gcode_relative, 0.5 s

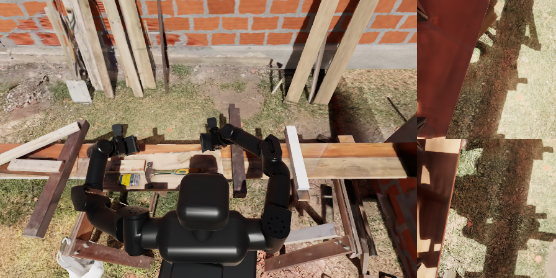R 558 -27 9, 29 5 -96, 19 -98 0, 105. L 528 468 14, 42 12 -90, 29 -96 1, 105. Camera -179 -38 1210, 55 3 -83, 2 -100 -2

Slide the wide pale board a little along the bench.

T1 G91 G1 X-0.8 Y-0.1 Z-0.5 A0.0 B0.0 C0.0 S104.5
T2 G91 G1 X-1.1 Y0.1 Z-0.3 A-0.3 B0.1 C-0.1 S104.6
